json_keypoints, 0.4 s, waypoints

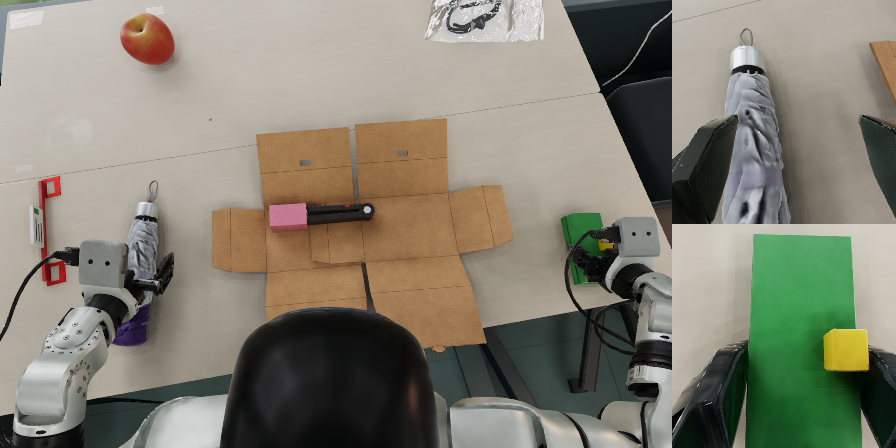R 247 -418 19, 63 0 -78, 3 -100 2, 52. L 215 286 90, 80 -4 -60, -10 -99 -6, 70. Camera 76 3 671, 31 0 -95, 0 -100 0
{"right": {"points": [171.7, -418.3, 112.7, 245.8, -382.1, 18.5, 247.7, -453.7, 19.7]}, "left": {"points": [119.9, 291.0, 162.2, 211.2, 241.4, 87.3, 219.8, 330.5, 92.4]}}

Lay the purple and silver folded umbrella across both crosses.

{"right": {"points": [171.8, -418.5, 112.7, 246.0, -388.1, 18.6, 247.6, -448.0, 19.6]}, "left": {"points": [98.7, 320.3, 154.2, 191.2, 273.7, 78.7, 193.0, 363.6, 79.0]}}
